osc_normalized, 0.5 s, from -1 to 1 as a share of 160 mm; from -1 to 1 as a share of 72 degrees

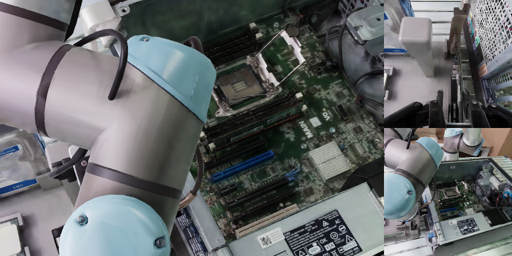R 470 -317 75, -44 7 -90, 8 100 4, 30. Camera 746 -337 765, -45 19 -88, 38 92 0

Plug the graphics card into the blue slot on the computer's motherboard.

[-0.002, 0.009, -0.030, 0.000, 0.000, 0.000, 0.44]
